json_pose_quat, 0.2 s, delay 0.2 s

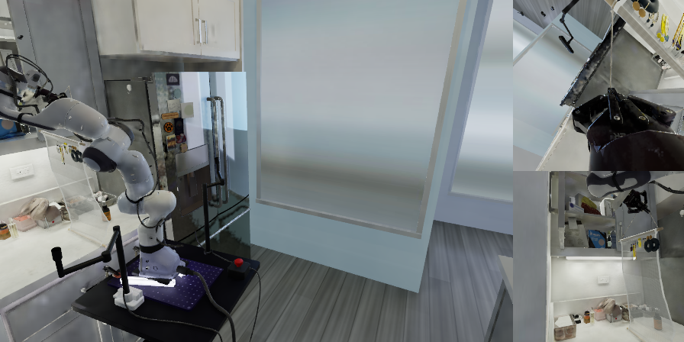R 345 21 684, -15 -86 -50, 86 14 -50, 3. Camera -919 965 826, 35 -89 -31, -93 -37 0
{"arm": {"position": [0.345, 0.021, 0.684], "rotation": [0.193, 0.464, 0.730, -0.463], "gripper": 0.003}}

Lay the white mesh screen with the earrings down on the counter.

{"arm": {"position": [0.356, 0.044, 0.617], "rotation": [0.167, 0.481, 0.762, -0.400], "gripper": 0.000}}
